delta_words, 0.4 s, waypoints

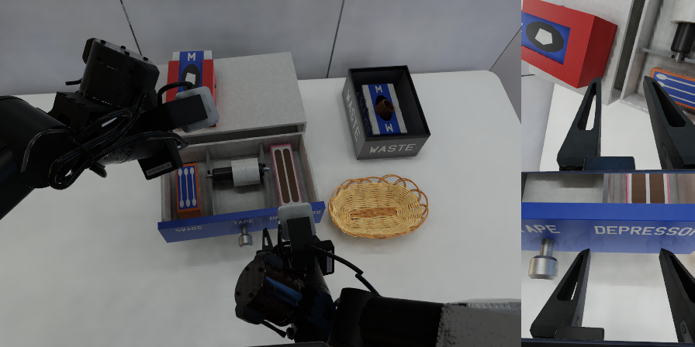R 40 574 204, -13 56 82, 99 1 15, 57. L -119 463 317, 30 76 58, 34 48 -81, 36. Camera 686, 0 88 47, 100 0 0

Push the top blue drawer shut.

R left 6 down 1 away 48 cw 1 open 2 L right 0 tipaway 0 open 1
